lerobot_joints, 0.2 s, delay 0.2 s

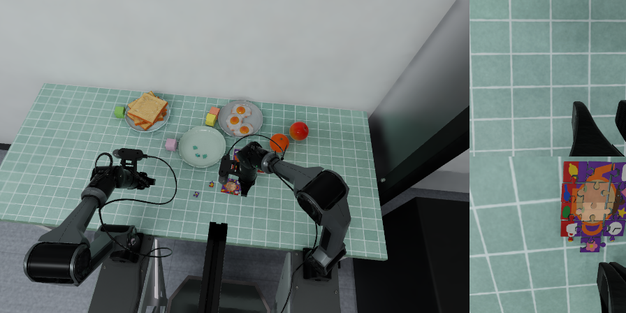R joints 46 108 -66 -1 53 -38, 236 -59 40, 0 0 -100, 100 -10 0, 0. L joints 3 59 -23 -6 39 7, 194 300 81, 34 0 -94, -1 -100 0, 28. Camera -153 -37 979, 46 3 -89, 9 -100 2
{"right_j1.pos": 45.7, "right_j2.pos": 108.0, "right_j3.pos": -66.3, "right_j4.pos": -0.6, "right_j5.pos": 53.4, "right_j6.pos": -38.5, "right_grip.pos": 0, "left_j1.pos": 2.6, "left_j2.pos": 59.4, "left_j3.pos": -23.4, "left_j4.pos": -5.5, "left_j5.pos": 38.6, "left_j6.pos": 7.3, "left_grip.pos": 28}

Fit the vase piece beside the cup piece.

{"right_j1.pos": 45.8, "right_j2.pos": 108.0, "right_j3.pos": -67.3, "right_j4.pos": -0.5, "right_j5.pos": 54.1, "right_j6.pos": -38.4, "right_grip.pos": 0, "left_j1.pos": 2.6, "left_j2.pos": 59.4, "left_j3.pos": -23.4, "left_j4.pos": -5.5, "left_j5.pos": 38.6, "left_j6.pos": 7.3, "left_grip.pos": 28}
